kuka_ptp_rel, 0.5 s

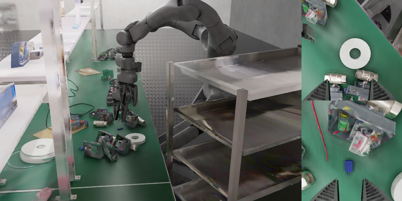R joints 26 1 -136 -71 -47 47 2, 532 45 71, 12 14 -98, -76 65 0, 39. L joints -57 32 152 -103 -38 -3 -59, 482 196 224, 0 0 -100, -77 64 0, 66. Camera 528 1787 815, -9 -93 -34, -99 10 0

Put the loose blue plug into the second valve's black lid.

R: PTP_REL {A1 -1.66, A2 0.86, A3 -0.40, A4 1.52, A5 -0.51, A6 -0.57, A7 -0.24}
R: GRIP(40.0)
L: GRIP(66.0)
